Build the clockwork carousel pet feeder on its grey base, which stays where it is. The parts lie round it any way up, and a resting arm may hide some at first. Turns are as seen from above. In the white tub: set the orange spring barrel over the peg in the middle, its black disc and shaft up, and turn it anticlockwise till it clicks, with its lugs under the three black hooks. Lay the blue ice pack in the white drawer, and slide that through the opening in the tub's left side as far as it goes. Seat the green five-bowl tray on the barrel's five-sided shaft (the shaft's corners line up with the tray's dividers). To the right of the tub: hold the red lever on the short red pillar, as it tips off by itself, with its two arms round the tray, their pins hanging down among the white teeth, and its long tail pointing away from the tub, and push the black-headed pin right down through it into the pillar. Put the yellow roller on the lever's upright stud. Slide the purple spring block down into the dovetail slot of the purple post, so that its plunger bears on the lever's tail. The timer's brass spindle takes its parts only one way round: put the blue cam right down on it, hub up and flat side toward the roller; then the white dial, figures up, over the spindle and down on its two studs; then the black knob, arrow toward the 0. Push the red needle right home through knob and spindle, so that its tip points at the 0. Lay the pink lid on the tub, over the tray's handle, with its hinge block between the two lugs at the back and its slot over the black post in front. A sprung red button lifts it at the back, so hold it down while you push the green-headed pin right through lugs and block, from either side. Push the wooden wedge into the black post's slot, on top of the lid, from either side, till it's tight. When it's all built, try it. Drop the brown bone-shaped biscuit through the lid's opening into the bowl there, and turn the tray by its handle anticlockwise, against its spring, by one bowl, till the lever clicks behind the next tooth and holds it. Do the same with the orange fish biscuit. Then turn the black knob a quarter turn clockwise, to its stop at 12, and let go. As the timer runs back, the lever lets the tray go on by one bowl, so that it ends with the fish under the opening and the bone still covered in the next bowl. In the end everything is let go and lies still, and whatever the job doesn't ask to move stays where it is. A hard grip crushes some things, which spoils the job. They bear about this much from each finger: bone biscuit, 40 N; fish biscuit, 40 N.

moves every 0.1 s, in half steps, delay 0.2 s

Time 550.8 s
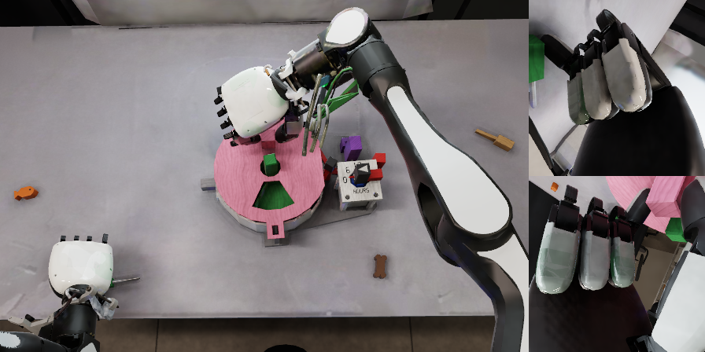C570 R501687335508592463599495509023 L422712276516599502485500599014

R500502500
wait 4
R500506500
R500510500
R500514500
R500516500
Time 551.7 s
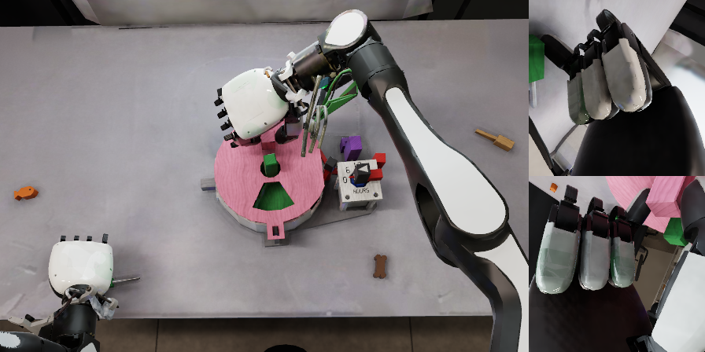C570 R501688335508592463599495509023 L422712276516599502485500599014

R500512500
R500508500
R500506500
R500504500
R499504498
